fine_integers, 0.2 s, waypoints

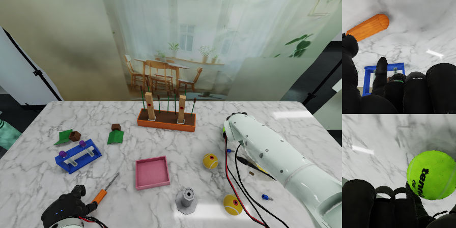R 584 -324 27, 0 -1 -100, -87 50 0, 81, tips -31 -92 204, -21 -196 195, -10 -130 105, 7 -131 92, 23 -123 99. L 274 270 59, 31 -16 -94, 47 88 0, 45, tips -34 116 208, -38 177 193, -21 130 100, -12 126 85, 11 123 92. Camera 170 -11 611, 68 0 -74, 0 -100 0
58373,-32448,2660,15706,-27132,48,8146,-3067,-9172,20355,-2099,-19568,19492,-951,-13023,10537,682,-13093,9223,2327,-12306,9896,27382,26994,5901,6795,27039,-1206,4517,-3429,11604,20794,-3802,17741,19269,-2073,12960,9995,-1173,12566,8547,1080,12266,9195

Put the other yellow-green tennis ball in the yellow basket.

58271,-32318,2150,15726,-27160,-69,4274,-1419,-10579,20406,-865,-17892,19484,-951,-13023,10537,682,-13093,9223,2327,-12306,9896,27377,26978,5889,6793,27025,-1191,4767,-3367,11635,20790,-3768,17698,19264,-2073,12960,9995,-1173,12566,8547,1077,12269,9190
